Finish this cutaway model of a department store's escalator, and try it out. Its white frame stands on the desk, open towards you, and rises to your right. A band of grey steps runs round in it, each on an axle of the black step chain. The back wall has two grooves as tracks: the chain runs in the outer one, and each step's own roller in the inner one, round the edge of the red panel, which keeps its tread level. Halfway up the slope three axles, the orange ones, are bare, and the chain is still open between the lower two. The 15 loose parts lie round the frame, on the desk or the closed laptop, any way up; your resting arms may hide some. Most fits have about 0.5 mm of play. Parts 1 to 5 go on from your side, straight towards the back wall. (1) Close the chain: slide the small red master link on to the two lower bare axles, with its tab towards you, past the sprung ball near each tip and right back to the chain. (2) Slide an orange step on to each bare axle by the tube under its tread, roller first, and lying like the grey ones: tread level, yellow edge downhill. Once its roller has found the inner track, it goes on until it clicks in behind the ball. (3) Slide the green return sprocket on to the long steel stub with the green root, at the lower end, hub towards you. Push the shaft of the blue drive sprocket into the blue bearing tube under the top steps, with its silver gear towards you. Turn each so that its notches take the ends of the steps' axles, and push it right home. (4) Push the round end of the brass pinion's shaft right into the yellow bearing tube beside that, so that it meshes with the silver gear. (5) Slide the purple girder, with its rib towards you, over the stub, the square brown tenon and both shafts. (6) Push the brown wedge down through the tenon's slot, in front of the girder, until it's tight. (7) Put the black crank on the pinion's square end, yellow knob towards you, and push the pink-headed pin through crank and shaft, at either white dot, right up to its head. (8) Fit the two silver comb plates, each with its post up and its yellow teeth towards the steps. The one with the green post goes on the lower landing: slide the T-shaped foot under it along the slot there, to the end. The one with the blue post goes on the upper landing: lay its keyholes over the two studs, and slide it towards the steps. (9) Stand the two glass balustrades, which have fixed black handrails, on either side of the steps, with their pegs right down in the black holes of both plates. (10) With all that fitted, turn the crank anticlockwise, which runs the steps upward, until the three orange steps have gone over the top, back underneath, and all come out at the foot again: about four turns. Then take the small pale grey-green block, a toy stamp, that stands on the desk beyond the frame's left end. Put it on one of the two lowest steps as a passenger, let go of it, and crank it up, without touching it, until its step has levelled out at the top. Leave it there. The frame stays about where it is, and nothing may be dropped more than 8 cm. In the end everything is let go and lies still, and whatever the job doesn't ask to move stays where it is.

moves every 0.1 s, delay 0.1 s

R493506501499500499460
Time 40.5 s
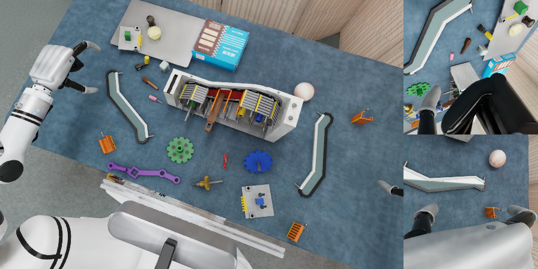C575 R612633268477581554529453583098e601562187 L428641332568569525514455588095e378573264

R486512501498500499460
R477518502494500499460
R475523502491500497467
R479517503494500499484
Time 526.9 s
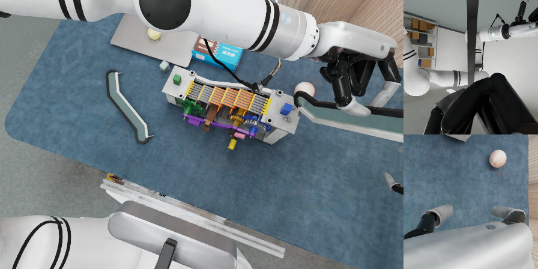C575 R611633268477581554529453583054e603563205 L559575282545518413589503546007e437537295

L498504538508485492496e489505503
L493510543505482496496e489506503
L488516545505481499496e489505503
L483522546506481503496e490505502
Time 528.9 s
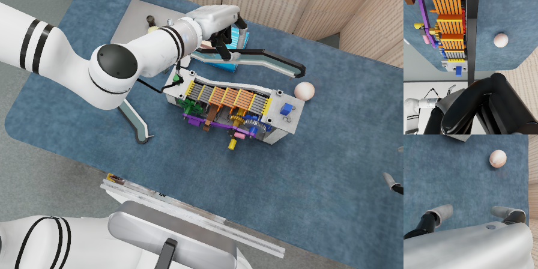C575 R611633268477581554529453583054e603563205 L521613327570564469540500592007e426543297

L500507500
L500515500
L499523500
L499522502
L499518501
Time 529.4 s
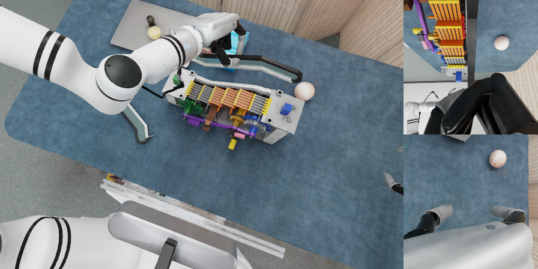C575 R611633268477581554529453583054e603563205 L521620327570564469540500592007e427548298

L499514501
L500512501
L499511501
L499509501
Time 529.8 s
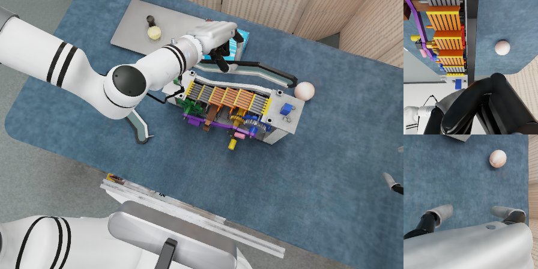C575 R611633268477581554529453583054e603563205 L521625326570564469540500591007e427553299

L499506502
L500505502
L500507501
L499508501
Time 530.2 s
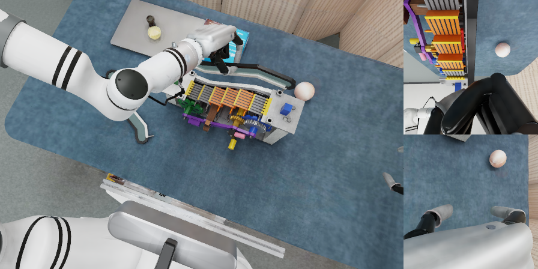C575 R611633268477581554529453583055e603563205 L521627327570564469540500592007e427555300

L499506501
L499503502
L499501501
L499501501
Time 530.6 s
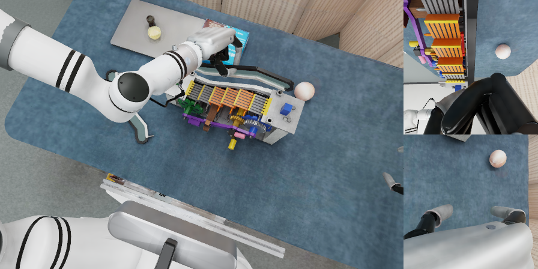C575 R611633268477581554529453583055e603563205 L521628327570564469540500592007e427557300

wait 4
L500502501
L500503502
L500504502
L500504501499500500496
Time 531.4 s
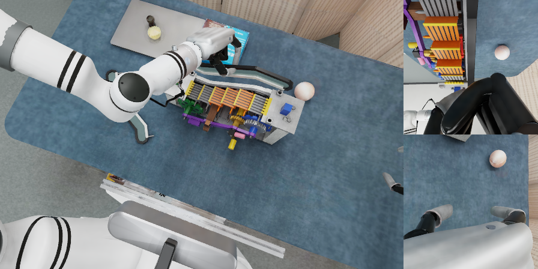C575 R611633268477581554529453583055e603563205 L521629328571564470540500592007e427558300

L500505500
L500505500
L501504499
L501503499
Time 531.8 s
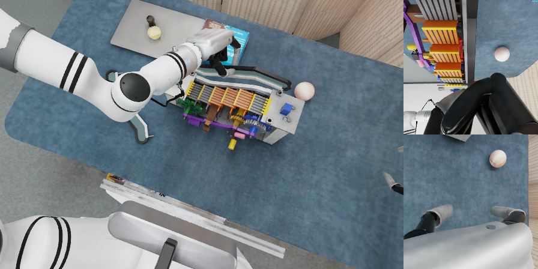C575 R611633268477581554529453583055e603563205 L521631328571564469540501592007e427559300

L500503499
L500503500
L500503500
L500503500
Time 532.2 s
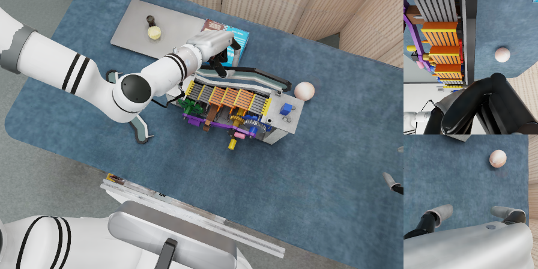C575 R611633268477581554529453583055e603563205 L521632328571564469540501592007e427560300

L500502500
hold
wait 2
L500502499
L500503499
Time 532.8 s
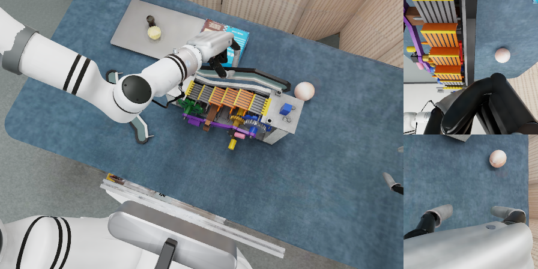C575 R611633268477581554529453583055e603563205 L521633328571564469540501592007e428561300

L500505500
L500507500
L500506500
L500504500
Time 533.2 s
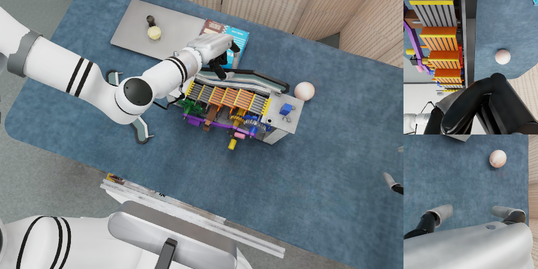C575 R611633268477581554529453583055e603563205 L521635328571564469540501592007e428562300

L500503500
L500502499
hold
hold
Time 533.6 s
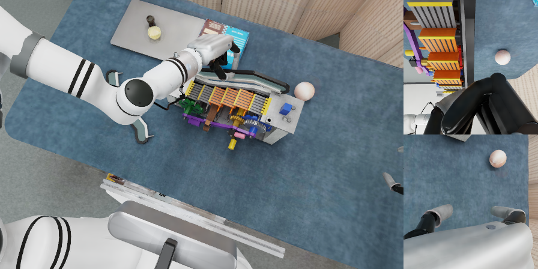C575 R611633268477581554529453583055e603563205 L521635328571564469540500592007e428563300

hold
L499501499499500500518
L499501500500500500518
L500501500500500500509
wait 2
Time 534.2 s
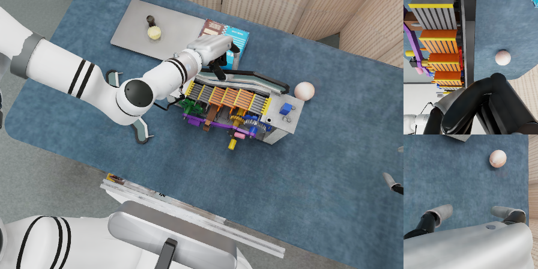C575 R611633268477581554529453583055e603563205 L521636328571564469540501592015e427562300

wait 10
L495491501
L490483502
L477482504502501503540
L467487504504502505540
L476493504503501504521
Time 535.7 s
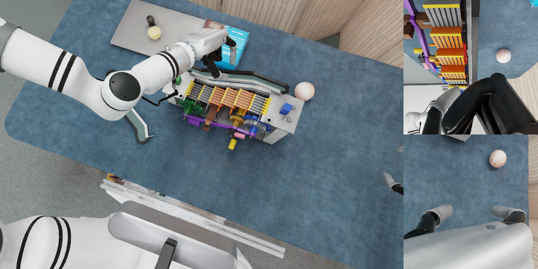C575 R611633268477581554529453583055e603563205 L513629328568566469542500591048e422557299

L477505502505502505506
L471514498507504508500
L464518500508504510500
L478510501505502506500
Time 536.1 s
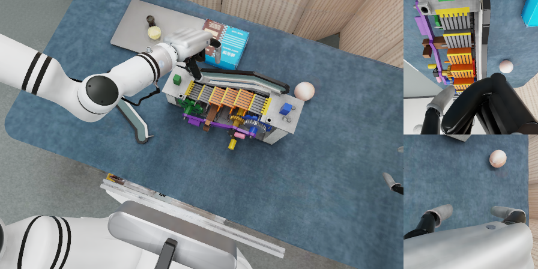C575 R611633268477581554529453583055e603563205 L503633327559575472546497589051e416554297

L478509501505502506500
L471512500507505508500
L465515500508504509500
L465514499508504509500
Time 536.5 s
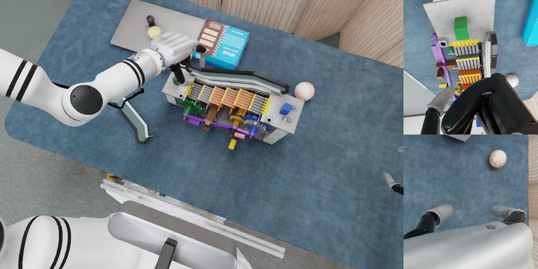C575 R611633268477581554529453583055e603563205 L492638327550583476551494586051e410555295

L465512499508505510500
L466511501508504510500
L466511500508504509500
L465512499508504509500
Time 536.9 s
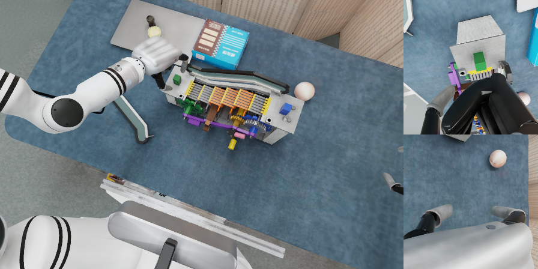C575 R612633268477581554529453583055e603563205 L479643326536591482558493581051e404555292

L466511500507504509500
L467511499507504509500
L465513499508504510500
L465514500508504510500
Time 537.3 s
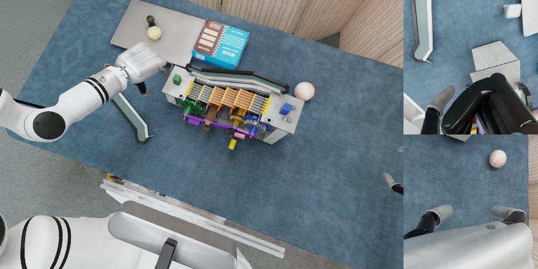C575 R612633268477581554529453583055e603563205 L466648325522597490564493576051e398557289

L467515500507504510500
L468518500507504509500
L468520499507504509500
L479513499504502506500
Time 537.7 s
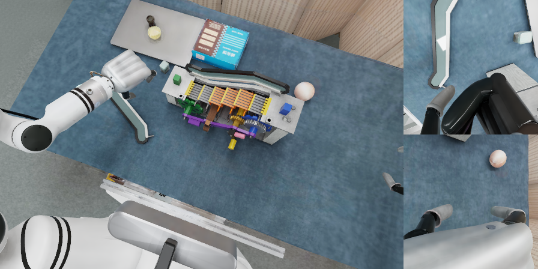C575 R612633268477581554529453583055e603563205 L453655324508600499570495571051e394561286

L482514499504502505500
L478520500506503506500
L474524497505502507500
L483516498503502505500
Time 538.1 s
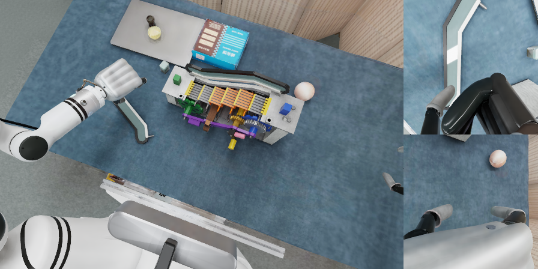C575 R612633268477581554529453583055e603563205 L444662324500600505573497568051e392566284

L487513499503502504500
L488513500503501504500
L489513499502501503500
L492510500502501502500
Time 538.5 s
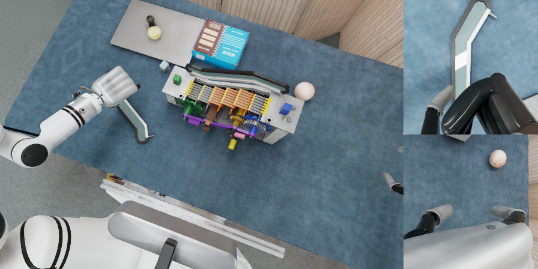C575 R612633268477581554529453583055e603563205 L440668324495599509575498567051e391571282

L492508499
L494506499501500502500
L494506500
L494506500501500501500
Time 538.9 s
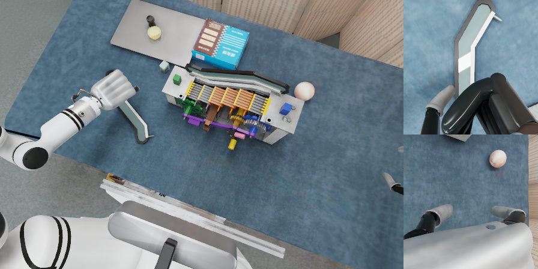C575 R612633268477581554529453583055e603563205 L438670323492599510575499566051e390573282

L494506500501501502500
L495505499
L497503499
L499501499
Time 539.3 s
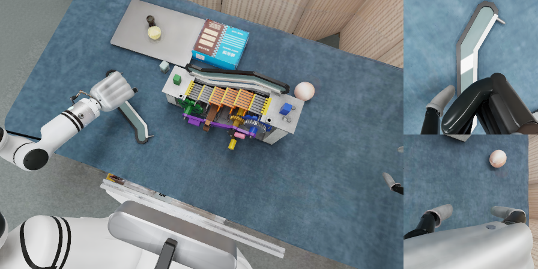C575 R612633268477581554529453583055e603563205 L436672323491599511576500565051e390575281

hold
hold
L495510501501500501500
L492519501502500502500
L492519500
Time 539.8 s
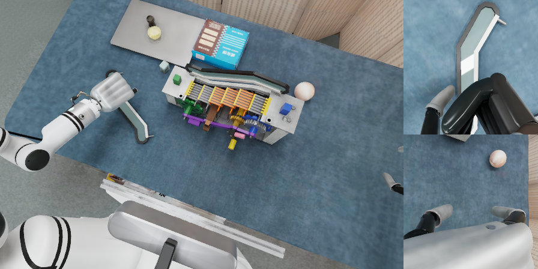C575 R612633268477581554529453583055e603563205 L434676324489599513576500565051e391578281

L496515500
L497513502
L499511501
L499507500
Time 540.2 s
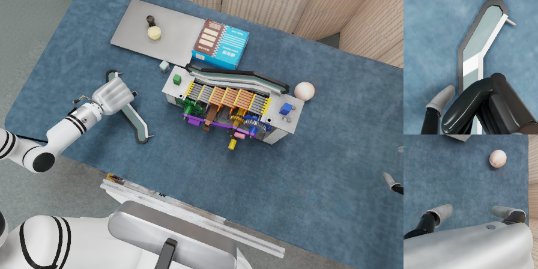C575 R612633268477581554529453583055e603563205 L433681325489599513576500565051e392583280

L499506499
L498507500
L499508500
L499505500
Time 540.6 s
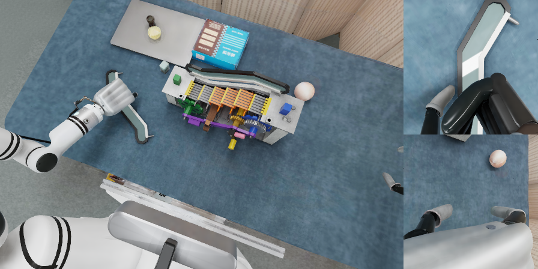C575 R612633268477581554529453583055e603563205 L433684325489599513576500565051e392585279

L499503499500501500494
L499502499500501500494
L499503499500500501492
L499503500500500500493
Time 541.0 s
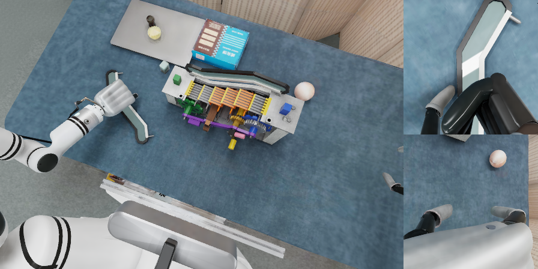C575 R612633268477581554529453583055e603563205 L433685325489599513576500564049e393586279

L499503500
L499502500
L500501499500500500460
L499500500500500501460
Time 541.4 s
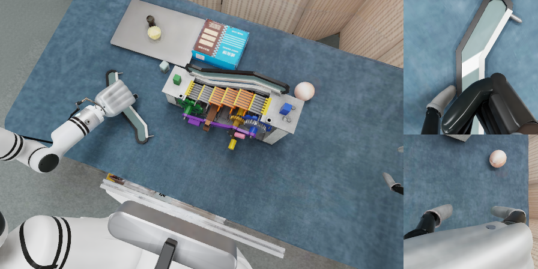C575 R612633268477581554529453583055e603563205 L433686325489599513576500564040e393587279

L499500500500500501464
L499500499500499500464
L499500499500500500464
hold
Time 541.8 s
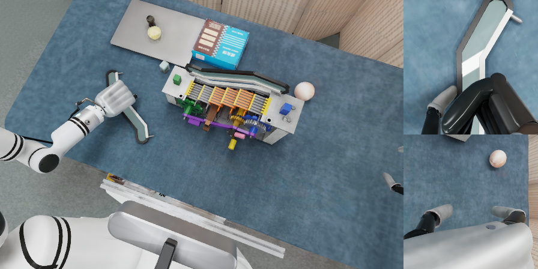C575 R612633268477581554529453583055e603563205 L433686325489598513576500565040e392585279

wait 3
L500491500
L500481500
L499472503504502502490
L499468505507505504490
L499474505509509506490
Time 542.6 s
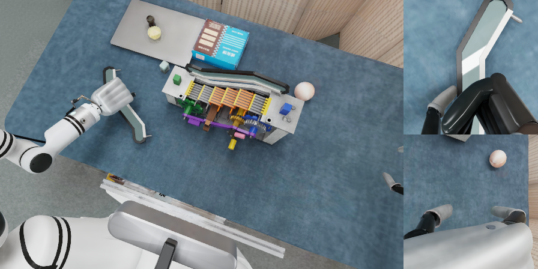C575 R612633268477581554529453583055e603563205 L432677324486598517579501562040e391580280

L499479505511512507490
L500489502507507504490
L501495502503502501490
L500498502
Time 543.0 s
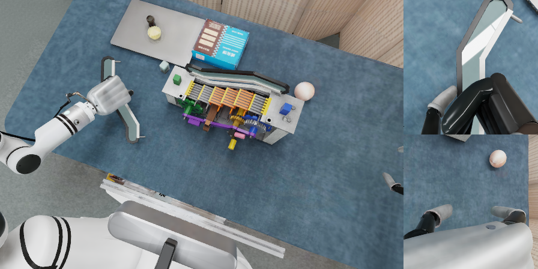C575 R612633268477581554529453583055e603563205 L432672325482594527585501553040e390577281

L500498502
L501499502
L501499502
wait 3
L500494501505505503490
L499488502510510507490
L501486501511513508490
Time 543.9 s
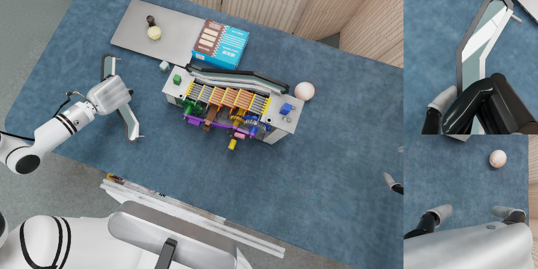C575 R612633268477581554529453583055e603563205 L432669326480591536588501547040e390576281

L503486501511513508490
L507486500511512509490
L509487498511512509490
L512487496511512508490
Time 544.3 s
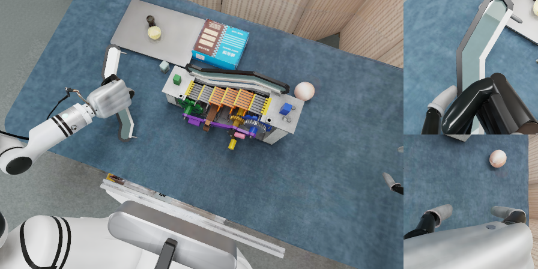C575 R612633268477581554529453583055e603563205 L435663326476581554595508531040e391575282

L513487496511512508490
L515486496510513507490
L516486496510513508490
L517486495511512508490
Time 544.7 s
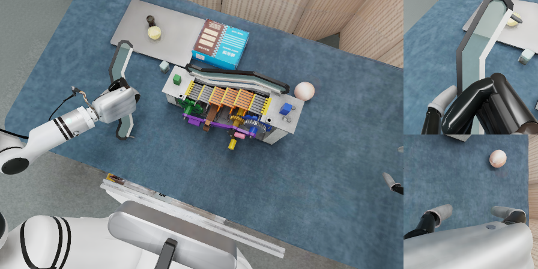C575 R612633268477581554529453583055e603563205 L441658325478567570598516515040e392573283

L518487494510512508490
L518488494510512508490
L519487494511513508490
L520488493511513509490
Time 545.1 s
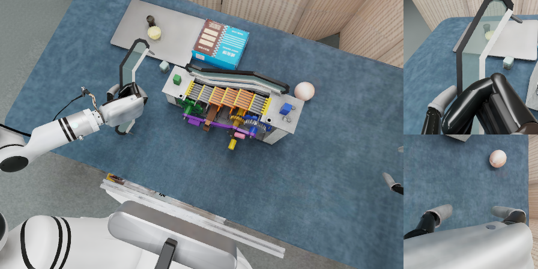C575 R612633268477581554529453583055e603563205 L449652323484553584596527501040e394570286

L521488493511512509490
L522488493510512508490
L522487493510512508490
L523487493510513509490
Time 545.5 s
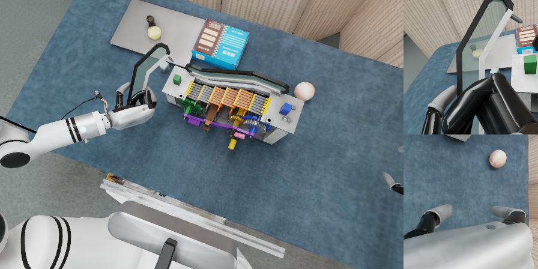C575 R612633268477581554529453583055e603563205 L458646321494536593591541490040e398566289

L524488492510512509490
L525487492511512509490
L525487492510512508490
L527487492511512508490
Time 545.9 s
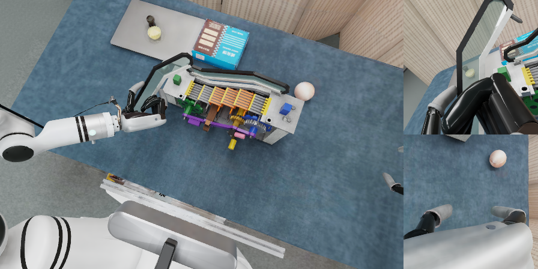C575 R612633268477581554529453583055e603563205 L469641318508522597582554481040e402561292

L529487492511512508490
L531487491510512508490
L531487491510512508490
L519493494506507505490
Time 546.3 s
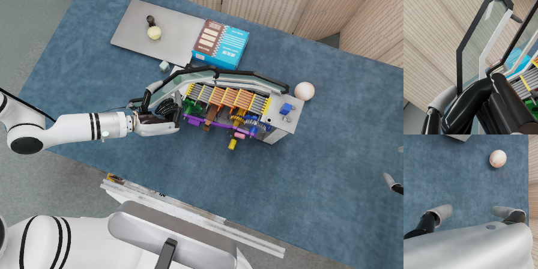C575 R612633268477581554529453583055e603563205 L482635315524508597570567477040e409555294

L520493494505506505490
L527491491508508507490
L526490491507508505490
L524493492505507505490
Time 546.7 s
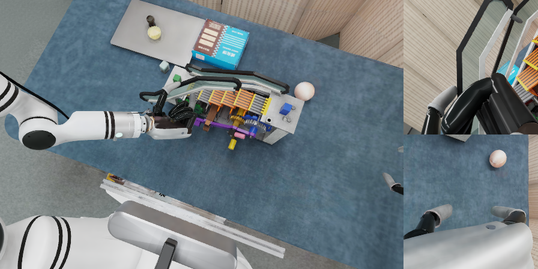C575 R612633268477581554529453583056e603563205 L492632312533501594563574477040e417551296

L529492491507508506490
L530491490507508505490
L527494490506508505490
L524495490505507505490
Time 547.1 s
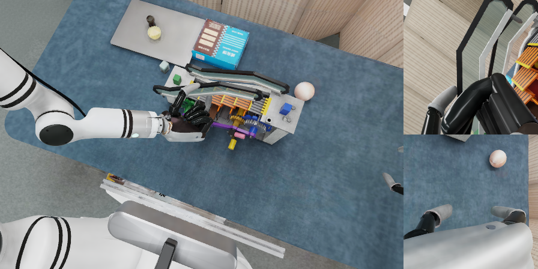C575 R612633268477581554529453583056e603563205 L503629310544495590553582478040e426546297

L522495491505506504490
L516497493503505503490
L512501494502504503490
L510504496503503502490
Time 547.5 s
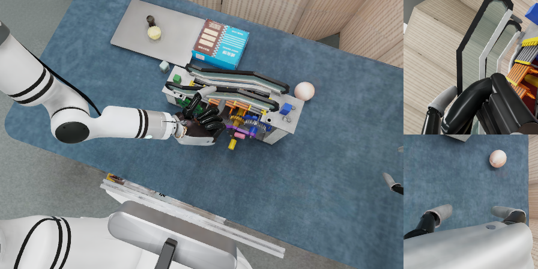C575 R612633268477581554529453583056e603563205 L510627307551493586548585479040e434543297

L509505497503502502490
L506504498
L502505500
L500507500
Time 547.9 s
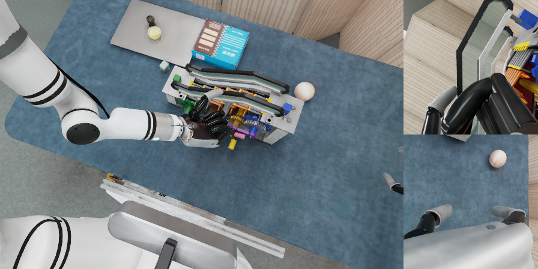C575 R612633268477581554529453583056e603563205 L513629306552491585546587480040e438544298

L499508500
L499508500
L499506501
L499503501
